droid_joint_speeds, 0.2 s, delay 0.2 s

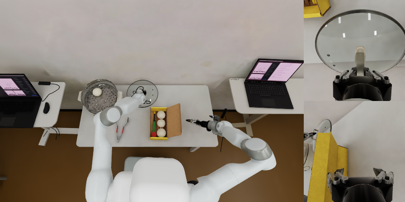R joints 53 30 -139 84 137 -18 -31, 499 -313 125, 37 60 -71, 1 -76 -65, 89. L joints -30 -84 114 -51 31 -7 21, 775 93 126, 63 -4 -77, 5 100 0, 20. Camera 58 -16 1413, 43 1 -90, 3 -100 0

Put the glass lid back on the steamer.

[0.00, 0.00, 0.00, 0.00, 0.00, 0.00, 0.00, 0.00, -0.37, 0.01, -0.20, -0.22, -0.34, -0.10, 0.54, 1.00]
